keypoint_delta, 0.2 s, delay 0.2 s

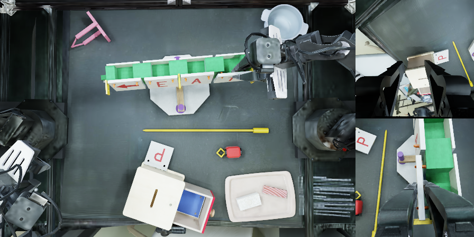R 131 600 130, -72 69 -7, -8 2 100, 7. L -315 570 -103, 19 97 -14, 55 1 84, 31. Camera 862, -1 100 4, 100 1 0

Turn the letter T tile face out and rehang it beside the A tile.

R500500506499501506500500493 L500500500502500504497500496
